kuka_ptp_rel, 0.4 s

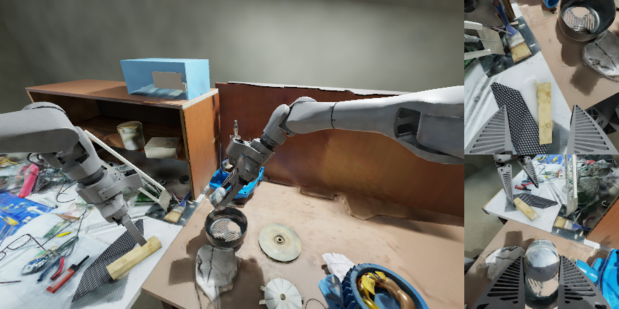R joints 46 -30 -108 -74 57 -22 58, 555 49 189, -10 58 -81, 99 8 -7, 68. L joints -52 81 108 -118 -62 71 -27, 457 337 130, 12 -13 -98, -71 -70 0, 119. Base. Camera 46 22 651, 87 -1 -50, -1 -100 0

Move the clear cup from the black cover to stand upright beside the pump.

R: PTP_REL {A1 -0.92, A2 -5.12, A3 0.83, A4 -2.64, A5 1.12, A6 4.59, A7 -0.76}
R: GRIP(65.4)
